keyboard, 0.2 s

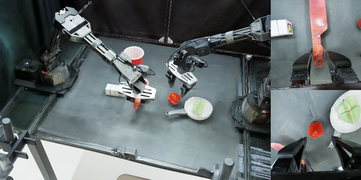R 180 848 836, -1 100 0, 55 1 -83, 62. L 10 886 805, 7 93 37, 97 2 -25, 27. Camera 931, 0 71 70, 100 0 0

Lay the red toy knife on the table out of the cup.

L> f10 s2 x27
